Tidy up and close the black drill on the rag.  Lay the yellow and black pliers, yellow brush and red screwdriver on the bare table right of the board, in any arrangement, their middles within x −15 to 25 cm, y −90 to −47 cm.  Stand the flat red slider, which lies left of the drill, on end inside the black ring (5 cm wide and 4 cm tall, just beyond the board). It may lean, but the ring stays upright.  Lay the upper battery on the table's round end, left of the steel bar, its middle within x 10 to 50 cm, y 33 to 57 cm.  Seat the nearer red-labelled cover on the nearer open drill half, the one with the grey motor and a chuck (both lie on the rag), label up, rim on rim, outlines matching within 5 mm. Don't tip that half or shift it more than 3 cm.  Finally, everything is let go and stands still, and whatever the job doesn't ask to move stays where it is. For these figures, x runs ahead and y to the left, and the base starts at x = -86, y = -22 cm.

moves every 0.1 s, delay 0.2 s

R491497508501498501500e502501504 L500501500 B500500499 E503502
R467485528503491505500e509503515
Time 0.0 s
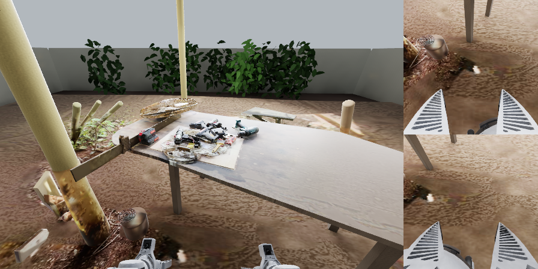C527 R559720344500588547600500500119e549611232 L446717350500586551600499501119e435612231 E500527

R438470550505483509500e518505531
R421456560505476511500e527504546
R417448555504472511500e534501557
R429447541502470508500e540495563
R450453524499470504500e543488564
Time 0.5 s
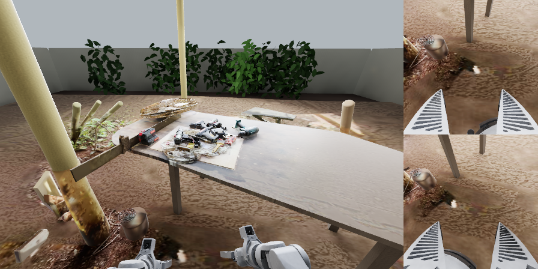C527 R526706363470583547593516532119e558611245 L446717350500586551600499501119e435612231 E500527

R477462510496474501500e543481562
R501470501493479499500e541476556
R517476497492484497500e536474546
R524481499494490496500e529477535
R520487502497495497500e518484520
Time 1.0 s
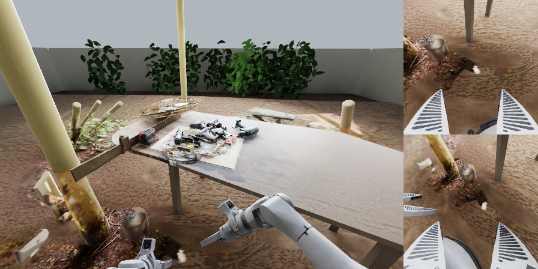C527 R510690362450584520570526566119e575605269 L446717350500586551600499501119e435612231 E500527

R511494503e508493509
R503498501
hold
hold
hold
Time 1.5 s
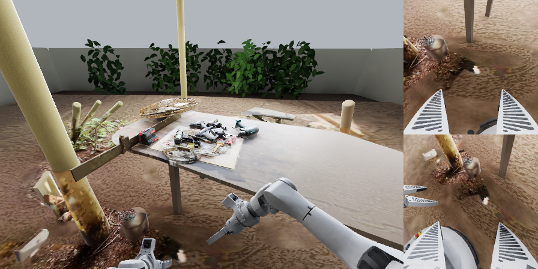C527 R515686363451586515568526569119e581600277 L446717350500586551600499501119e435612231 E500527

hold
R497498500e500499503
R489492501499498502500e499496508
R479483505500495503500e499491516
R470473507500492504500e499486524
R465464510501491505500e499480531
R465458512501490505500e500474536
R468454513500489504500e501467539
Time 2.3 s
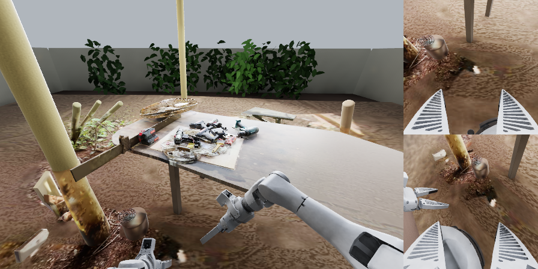C527 R503678361445584507559532574119e581594285 L446717350500586551600499501119e435612231 E500527

R474449514500490503500e501461541
R481445517501491502500e503456540
R489444517501492500500e504451538
R499443521500494499500e505446535
R505441525500496499500e506443531
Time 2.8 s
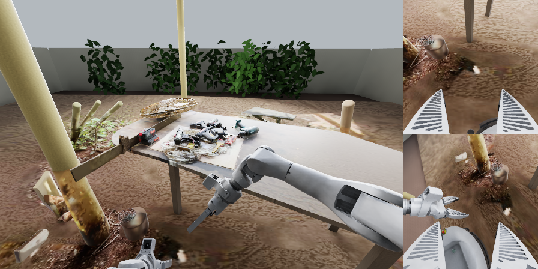C527 R491660361442581494544538581119e582579301 L446717350500586551600499501119e435612231 E500527

R511440529e507441525
R514439531502501499500e509442519
R518439533503504499500e509443514
R519440534503505500500e509446509
R519443532504505500500e508450505
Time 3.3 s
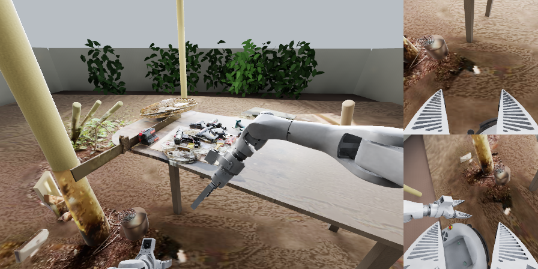C527 R497632370444582489543540581119e586551313 L446717350500586551600499501119e435612231 E500527

R517448530504505500500e507457502
R514454525504504501500e506465500
R511465519503504501500e505474499
R505477512502502501500e503484499
R502489507e501493499
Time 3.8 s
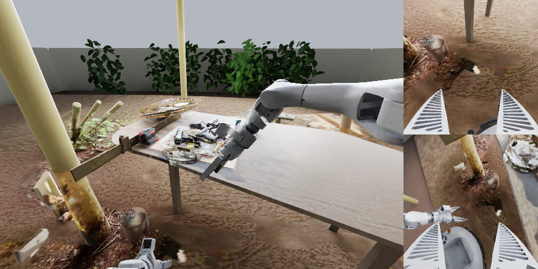C527 R505613380443582496549538579119e589533315 L446717350500586551600499501119e435612231 E500527

R499496503
hold
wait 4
L500495507501502501500e498500503
L501480527505508505500e492500512
L503459553510515510500e482499524
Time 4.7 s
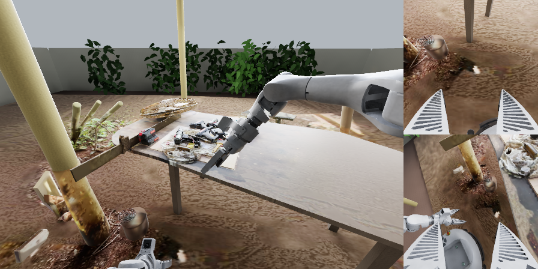C527 R506608383443582498550537578119e589529315 L446717350500586551600500500119e433611234 E500527

L504437575514522515500e474496536
L505419587517527520500e467492546
L508407588518531525500e462485552
L509401580518532530500e458477556
L506401569518532535500e456469556
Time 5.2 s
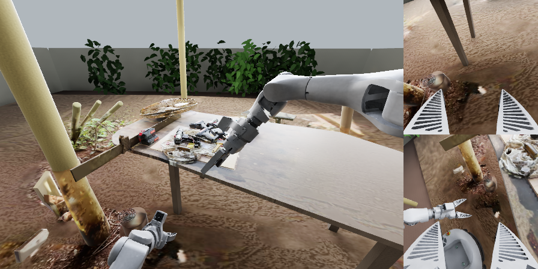C527 R506608383443582498550537578119e589529315 L452687383503573569588531464119e422607249 E500527

L498407556516530538500e455461554
L488415543514526540500e456454549
L477423533512522541500e459449542
L464433523510517540500e462446534
L453441515508511538500e465446525
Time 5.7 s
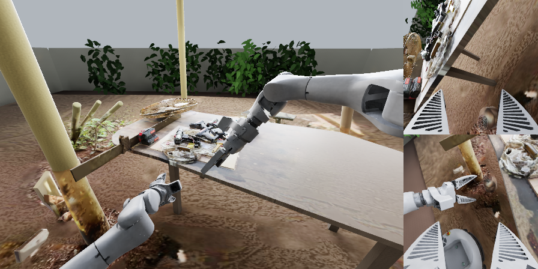C527 R506608383443582498550537578119e589529315 L455646407502556583523581446119e403590271 E500527

L447448509507507534500e470449516
L444453506505504529500e474454509
L448461502504501524500e479461503
L460470500503500517500e485471501
L474480500502499510500e491482500
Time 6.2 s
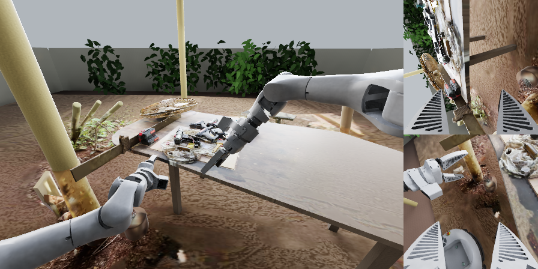C527 R506608383443582498550537578119e589529315 L432625409486545588468582453119e390569280 E500527

L487488501502499504500e496491500
L496495501
L498496501
L498498500
L498498500
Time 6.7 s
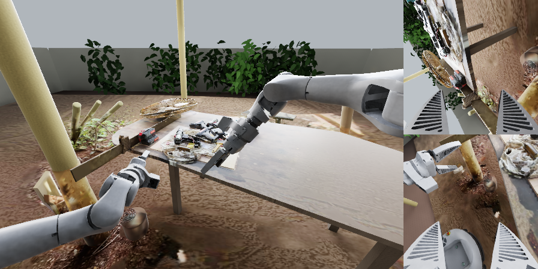C527 R506608383443582498550537578119e589529315 L426621409482542589461580455119e387563280 E500527

L499498500
hold
hold
L501500501499501500500e500498501
L506499505499503502500e500496503
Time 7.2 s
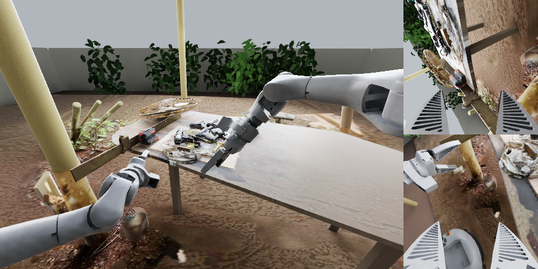C527 R506608383443582498550537578119e589529315 L426620409481541589462580455119e386563281 E500527

L513497510499506504500e501492507
L519496514498509505500e501488510
L523493517497511507500e500483512
L525492518496513509500e500479514
L525491519495514510500e500475515
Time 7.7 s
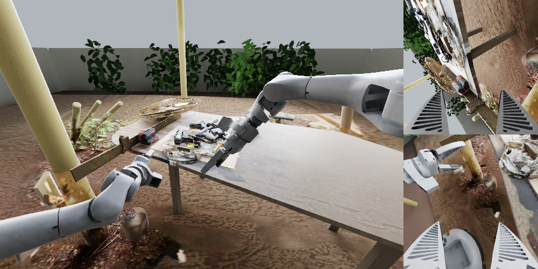C527 R506608383443582498550537578119e589529315 L433621413489544589451576457119e387558284 E500527

L523490519495515510500e500470514
L521489517495516511500e500467513
L517486514494516512500e499464511
L512485510493516512500e499461509
L507485505492516511500e498459505
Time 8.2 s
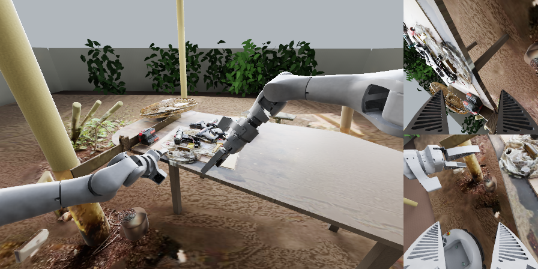C527 R506608383443582498550537578119e589529315 L445621418503554584428560464119e387545290 E500527

L500483501492515510500e498458502
L495480496492514510500e498458498
L490477491492513509500e498459495
L488476486492512507500e497460491
L485474482492511506500e497462489
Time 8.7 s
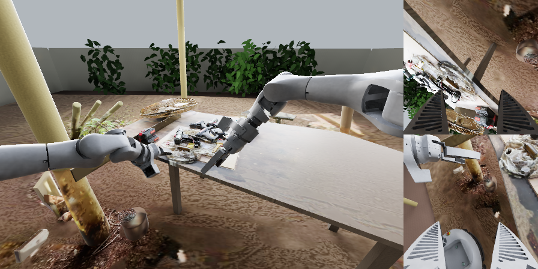C527 R506608383443582498550537578119e589529315 L446619414513569571411540477119e386526291 E500527

L485471479492511505500e497464486
L486470475492510503500e497468485
L487470473492508502500e497471483
L488471472493508501500e497475483
L490473472494507500500e497478483
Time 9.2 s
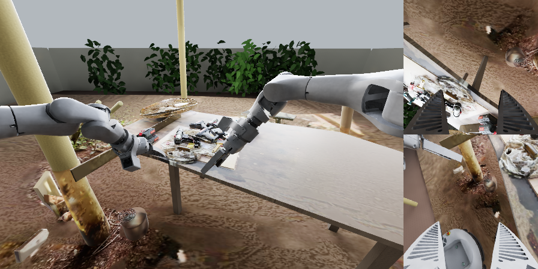C527 R506608383443582498550537578119e589529315 L439611400518582555406530487119e385511285 E500527

L492474473495506499500e497482484
L495475477496506499500e498485486
L497480481497505499500e499489489
L498486485497503499500e499493492
L499491491e499496495
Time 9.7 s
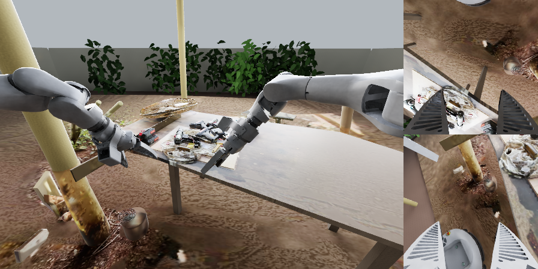C527 R506608383443582498550537578119e589529315 L435602388524586545405530493119e384503279 E500527

L499496495e500498498
L499499497
L499500498
L500501498
L500501498
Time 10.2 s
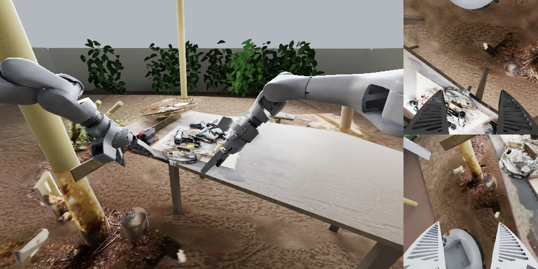C527 R506608383443582498550537578119e589529315 L435599385525586544405531494119e383501277 E500527

L500501497
L500501498
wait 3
B505502499
B509503498
B514505497
B518507497
B520508497
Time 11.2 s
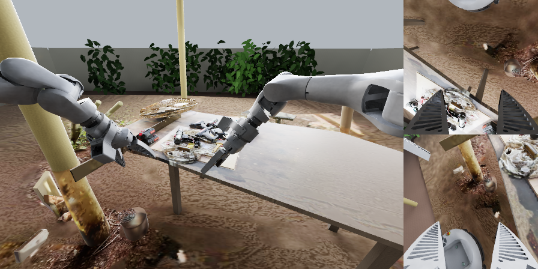C527 R506608383443582498550537578119e589529316 L435599386525587543405531494119e383501278 E500527

B520509497
B520509496
B520509496
B520509496
B520509497
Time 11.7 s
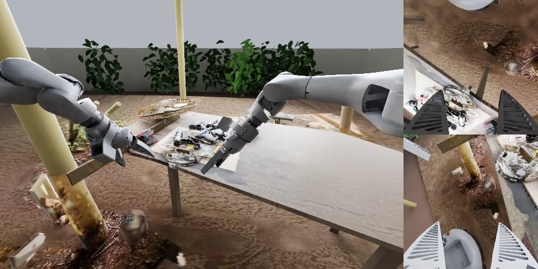C528 R509611383443582498549537579119e593532317 L438601385525587543405531494119e388503277 E500527

B521509497
B521509497
B521509496
B520510496
B520510496
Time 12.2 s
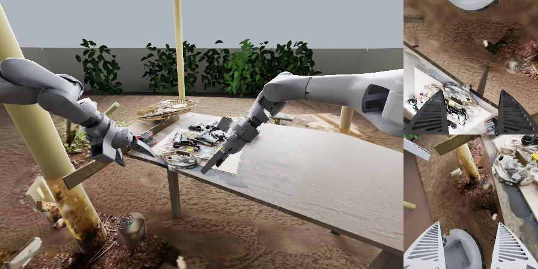C527 R511609382443582498550537578119e595530314 L441600385525587543405531494119e389501276 E500527

B520510497
B520509497
B520509497
B520509496
B520509496
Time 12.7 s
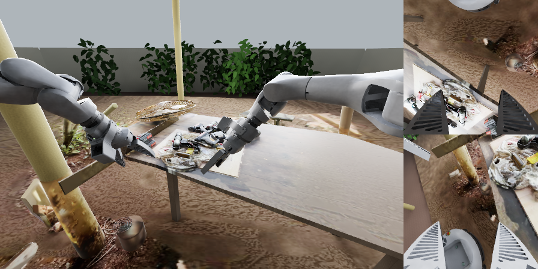C526 R506604384443582497549537579119e590525318 L435595386525587543405531493119e385496277 E500527

B520509496
B521509497
B521509497
B521509497
B521509496
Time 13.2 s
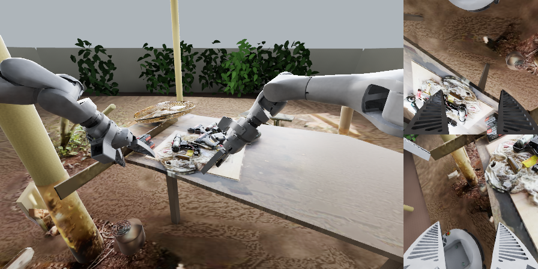C527 R510608385443582497549537579119e594529318 L439599387525587543405531493119e389501278 E500527

B520510496
B520510496
B520510496
B520509497
B520509497
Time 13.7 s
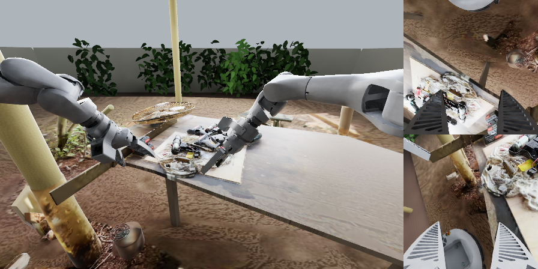C527 R508604383443582497549537579119e593525317 L437594384525587543405531493119e387496275 E500527

B520509497
B520509497
B520509496
B520509496
B520509496
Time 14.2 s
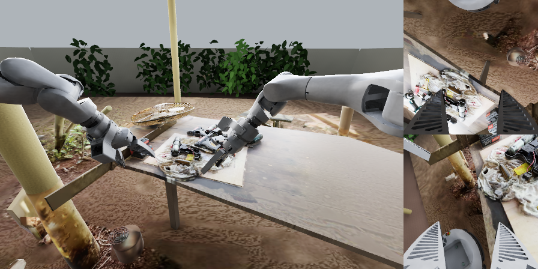C527 R510610385443582498550537579119e593531318 L439600387525587543405531494119e388502279 E500527

B521509497
B521509497
B521510497
B520510496
B520510496
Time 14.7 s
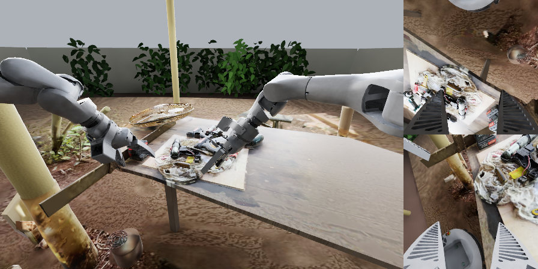C527 R508611385443582498550537578119e591532317 L438602388526587543405531495119e386504280 E500527

B520509496
B520509497
B520509497
B520509497
B520509496
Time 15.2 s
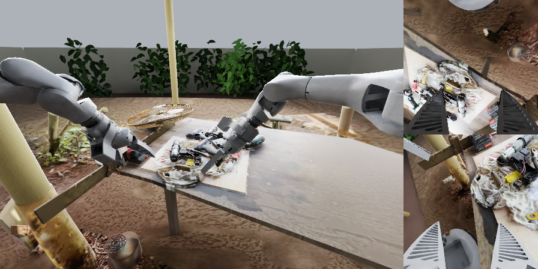C526 R506611386443582498549537579119e590532319 L435602388525587543405531494119e384503279 E500527

B520509496
B520509496
B520510497
B520510497
B521510497
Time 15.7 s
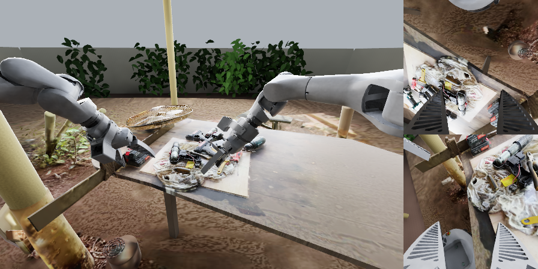C527 R508608379443582498550537578119e592529312 L437599382525587543405531494119e386501273 E500527

B521509496
B521509496
B520509496
B520509497
B520509497
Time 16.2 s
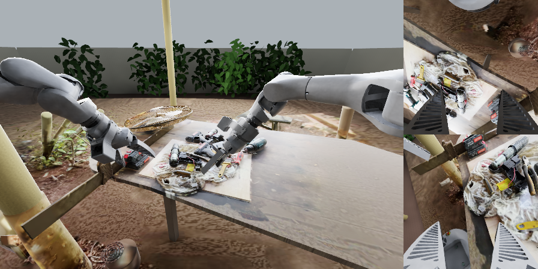C527 R506606385443582498550537578119e589527318 L435597388525587543405531494119e383499279 E500527

B520509497
B520509497
B520510496
B520510496
B520510496
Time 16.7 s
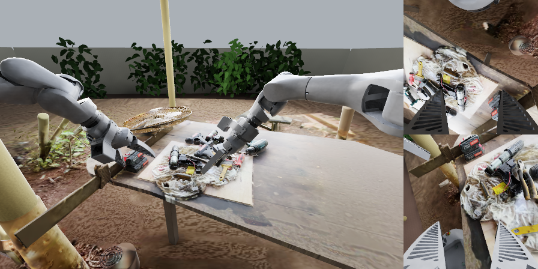C527 R508610383443582497549537579119e592531316 L437600385525587543405531493119e387502276 E500527

B520509497
B520509497
B520509496
B520509496
B520509496
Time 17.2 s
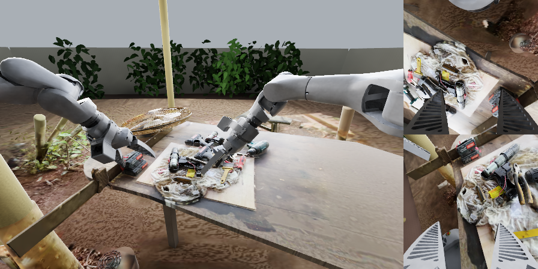C527 R509607385443582497549537579119e593528318 L438597387525587543405531493119e388499278 E500527

B520509496
B520510497
B520510497
B521510497
B521509497
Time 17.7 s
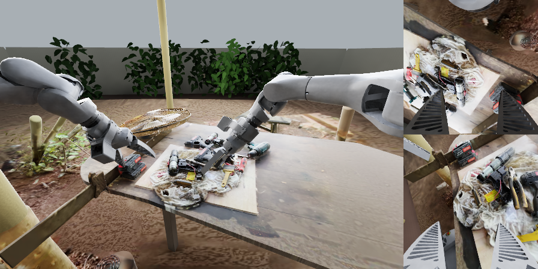C528 R504612379443582498549537579119e588533312 L434603381525587543405531494119e383504273 E500527

B521509496
B520509496
B520509496
B520509497
B520510497
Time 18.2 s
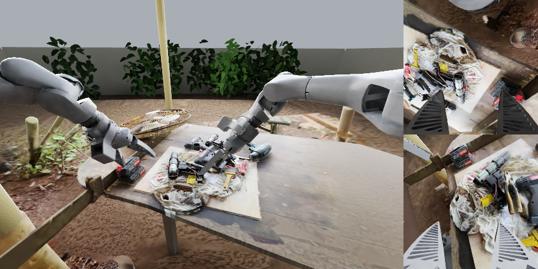C527 R509609384443582498550537579119e593530317 L438600386525587543405531494119e387502278 E500527

B520510497
B520510496
B520509496
B520509496
B520509497
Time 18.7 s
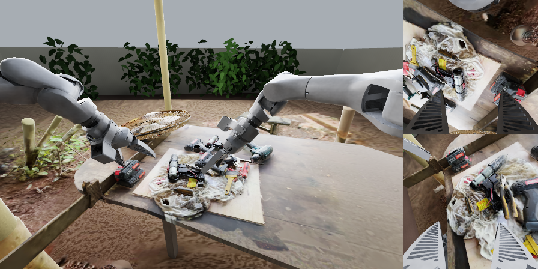C527 R510608384443582498550537579119e594529317 L440599386525587543405531494119e389501278 E500527

B520509497
B520509497
B520509496
B520510496
B520510496
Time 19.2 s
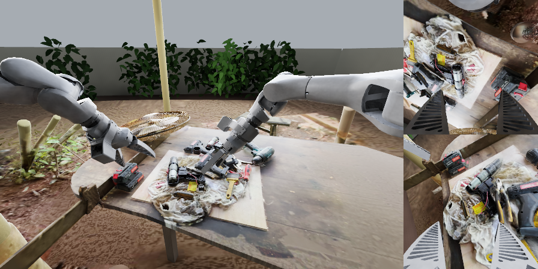C527 R508608383443582498550537579119e592529315 L438599385525587543405531494119e386501276 E500527

B520510496
B520510497
B520509497
B520509497
B520509496
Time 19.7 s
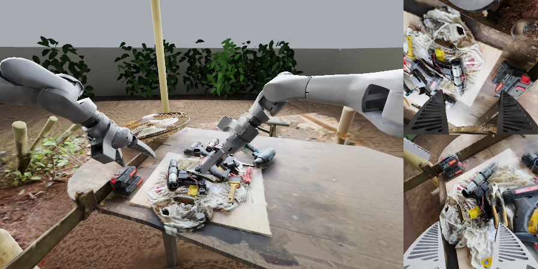C527 R510603382443582498549537579119e594524315 L439594384525587543405531494119e388495275 E500527

B520509496
B520509496
B520509497
B520509497
B520510497
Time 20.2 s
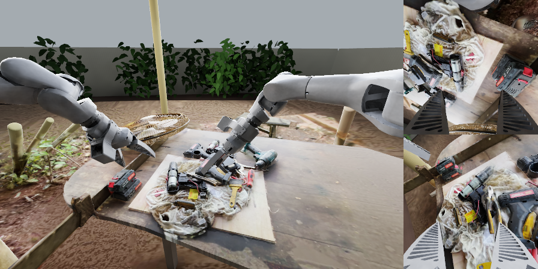C526 R508605384443582498550537579119e591526317 L437596386525587543405531494119e386497278 E500527

B520510496
B520510496
B520510496
B520509497
B520509497
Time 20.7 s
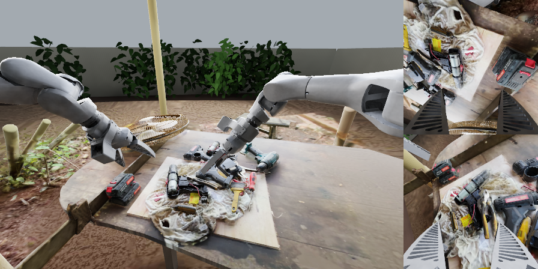C528 R508606384443582498550537578119e591527316 L437596387525587543405531495119e385498278 E500527

B520509497
B520509497
B520509496
B520509496
B520510496
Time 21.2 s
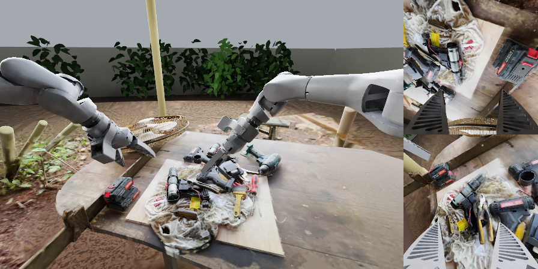C527 R509609382443582498550537578119e592530314 L438600385526587543405531495119e386502277 E500527

B516508497
B511506499
B506504499
hold
hold
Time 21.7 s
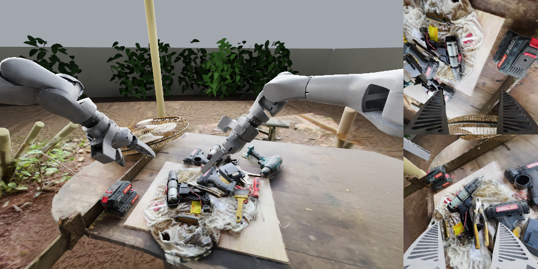C527 R507611382443582497549537579119e591532315 L436602384525587543405531493119e386504275 E500529

hold
E500594
E500594
E500554
E500512
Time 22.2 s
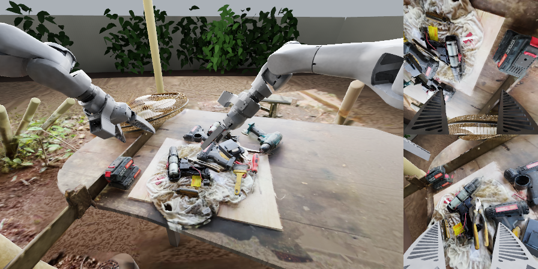C535 R509602380443582499551537578119e592523312 L438592383526587543405531495119e386494276 E500537

hold
hold
R499506500500500500474 L500500500500501500460
R498510500500500500474 L500500500500501500460
R498513501500500500489 L500500500500500500460
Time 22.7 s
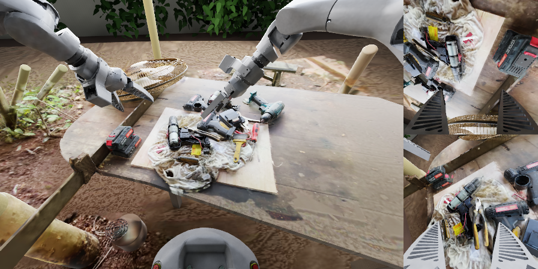C545 R513600385443582498550537579104e596522317 L442591387525587543405531494101e391493279 E500545

R499513500 L500500500500500500460
R499513500 L500500501500500500463
R499512500 L500500501500500500488
R500510500
R500509500500500500474 Le503493500
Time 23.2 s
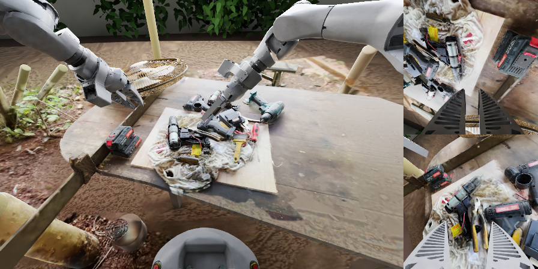C545 R511605385442582498549537579091e596524318 L442591387525587543405531495029e391492279 E500545

R500509501500500500474 Le503492500
R500510501500500500488 L500494505
R501509500 L500498502
R501508500
R501508500
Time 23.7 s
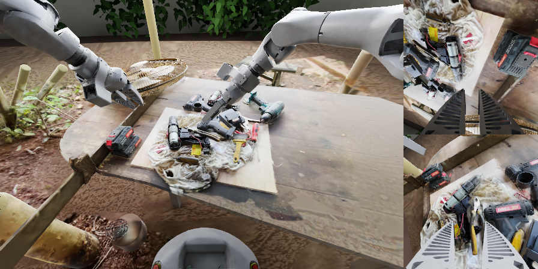C545 R511608386442581498549537579064e595525318 L442591387526587542405530495029e391491279 E500545

R501508500
R501507500
R501506500 Le504492500
R501506501 Le504492500
R501507501 L500494503
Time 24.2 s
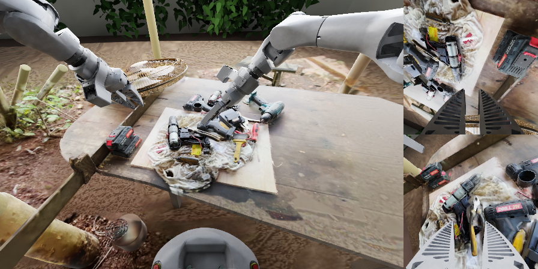C545 R510609385442581498549537579064e595526318 L442592386525587542405531494029e392490279 E500545

R501507500
R501507500 L499503498
R501506500 L499503498
R501506500
R501506501
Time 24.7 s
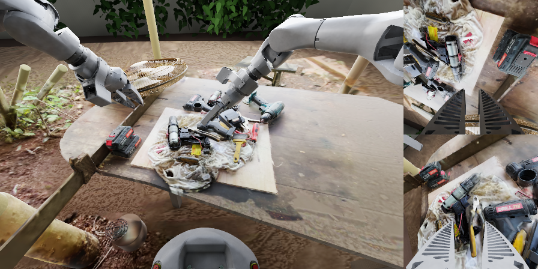C545 R510611386442581498549537579064e595527318 L442591387525587542405530495029e392489279 E500545

R501507501 Le504493500
R501507500 Le504492500
R502505499 L501496503
R502504500
R502504500
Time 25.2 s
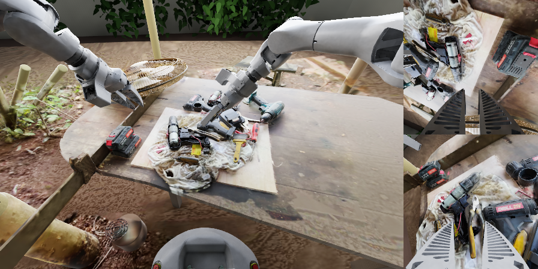C545 R510612386442581498549537579064e594528318 L442591387525587542405530495029e393487279 E500545

R501504500
R501503500
R501502500
hold
hold
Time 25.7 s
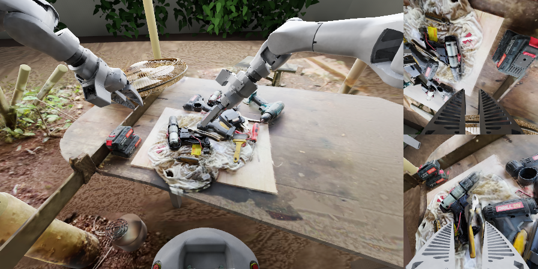C545 R510613386442581498549537579064e594528318 L442591387525587543405530494029e393487279 E500545

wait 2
R501506500
R501512500
R500516500499499499500
R500516500
R498514499
